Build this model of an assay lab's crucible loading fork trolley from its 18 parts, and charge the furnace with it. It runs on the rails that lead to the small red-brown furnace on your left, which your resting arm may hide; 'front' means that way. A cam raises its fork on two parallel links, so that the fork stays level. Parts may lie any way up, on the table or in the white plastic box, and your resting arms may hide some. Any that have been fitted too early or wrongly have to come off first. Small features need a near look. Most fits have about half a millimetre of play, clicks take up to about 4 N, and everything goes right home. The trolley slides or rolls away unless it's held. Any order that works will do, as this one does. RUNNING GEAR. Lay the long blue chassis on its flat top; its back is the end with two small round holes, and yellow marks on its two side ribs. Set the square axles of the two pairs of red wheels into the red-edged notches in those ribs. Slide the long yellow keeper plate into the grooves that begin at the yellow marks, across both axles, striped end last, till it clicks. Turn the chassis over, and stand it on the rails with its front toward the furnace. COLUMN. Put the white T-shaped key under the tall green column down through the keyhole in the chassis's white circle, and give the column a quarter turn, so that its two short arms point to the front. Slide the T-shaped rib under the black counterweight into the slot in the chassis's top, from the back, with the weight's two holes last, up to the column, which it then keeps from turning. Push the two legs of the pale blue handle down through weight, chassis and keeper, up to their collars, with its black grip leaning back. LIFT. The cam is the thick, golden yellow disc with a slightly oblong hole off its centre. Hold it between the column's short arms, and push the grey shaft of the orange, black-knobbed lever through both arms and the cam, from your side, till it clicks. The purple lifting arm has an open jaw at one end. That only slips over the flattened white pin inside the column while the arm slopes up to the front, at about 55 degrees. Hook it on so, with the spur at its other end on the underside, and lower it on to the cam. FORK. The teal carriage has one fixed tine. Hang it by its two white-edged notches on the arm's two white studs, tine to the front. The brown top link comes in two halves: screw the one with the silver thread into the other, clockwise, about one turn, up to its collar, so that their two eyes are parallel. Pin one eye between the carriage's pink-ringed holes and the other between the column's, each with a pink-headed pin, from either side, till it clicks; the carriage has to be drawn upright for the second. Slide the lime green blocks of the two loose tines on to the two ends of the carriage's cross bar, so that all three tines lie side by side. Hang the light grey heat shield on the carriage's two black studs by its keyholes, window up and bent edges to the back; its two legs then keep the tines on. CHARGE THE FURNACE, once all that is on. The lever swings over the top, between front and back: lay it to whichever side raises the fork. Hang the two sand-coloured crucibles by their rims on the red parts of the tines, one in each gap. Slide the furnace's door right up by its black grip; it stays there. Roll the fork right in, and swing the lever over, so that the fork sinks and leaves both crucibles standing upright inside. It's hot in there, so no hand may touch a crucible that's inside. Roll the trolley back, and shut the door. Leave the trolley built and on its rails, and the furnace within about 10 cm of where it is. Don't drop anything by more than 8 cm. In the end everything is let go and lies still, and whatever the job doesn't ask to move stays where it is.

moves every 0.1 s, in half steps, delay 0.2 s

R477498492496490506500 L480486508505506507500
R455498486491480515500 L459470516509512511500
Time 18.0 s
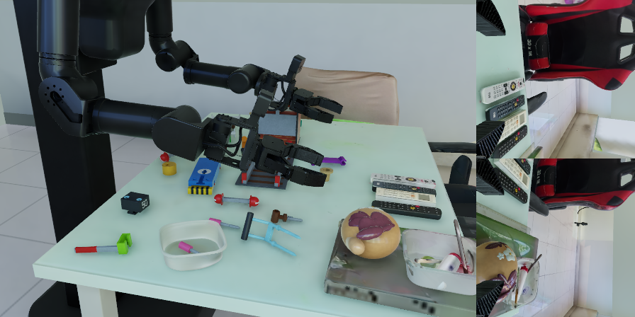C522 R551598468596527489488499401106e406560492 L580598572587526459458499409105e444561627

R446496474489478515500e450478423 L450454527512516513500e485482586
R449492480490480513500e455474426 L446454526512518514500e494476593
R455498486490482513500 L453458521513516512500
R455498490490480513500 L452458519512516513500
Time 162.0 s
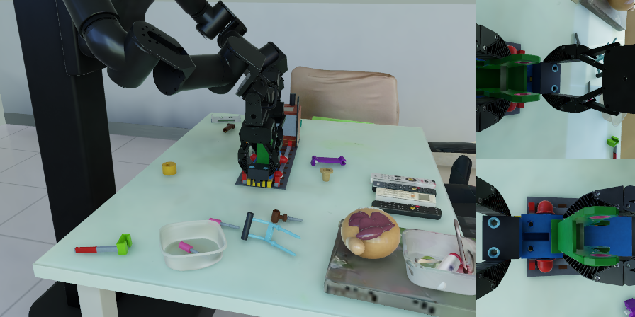C522 R514626532505597524597500477056e448539473 L518620554484570431402499521042e477537656

hold
R498500501
R496500501
R496500506
R498500512
R500500517
R503502518
R504502516
R502502516
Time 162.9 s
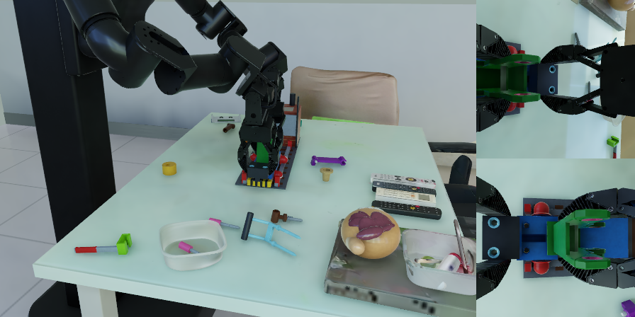C522 R514626535505597524597501477056e449539474 L518620554484570431402499521042e477537656

R502502516
R502500514
R502502514
R502502516
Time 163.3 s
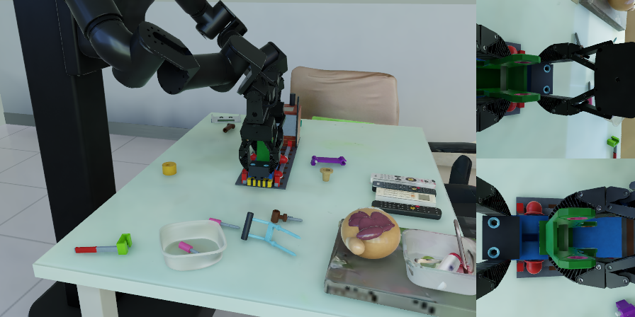C522 R515626538505597524597501477056e450540476 L519620554484570431402499521042e477537656

R500500500
R500500500
hold
hold
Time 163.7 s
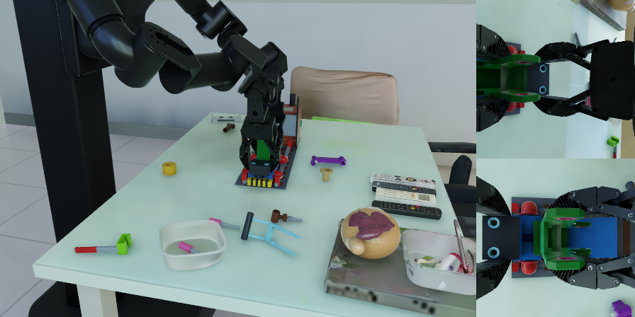C522 R515626539505597524597501477056e451540478 L519620554484570431402499521042e477537656

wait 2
L498500501
L497496499
L497496499
L497498499
hold
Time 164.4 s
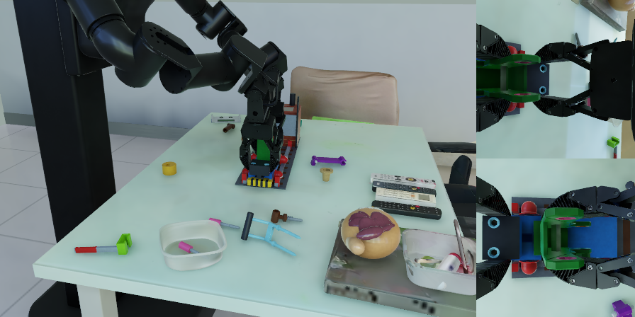C522 R515626539505597524597501477056e451540478 L519620554484571431402499521042e477537656

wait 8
R501500502
R500498504
R502498510
R502498514
R503498512
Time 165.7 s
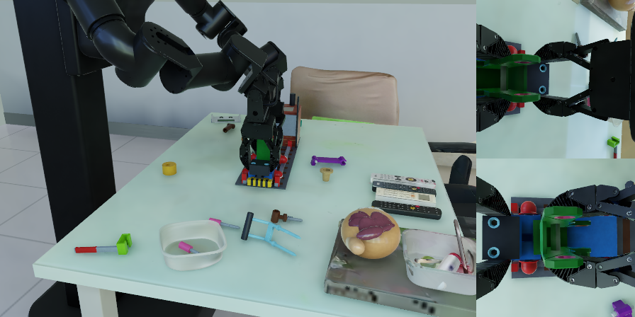C522 R515626540505597524597501477056e451540478 L518620554484571431402499521042e477537656

R502498516
R500500500 L500498496
R500500500500500500490 L500498494
L500498494
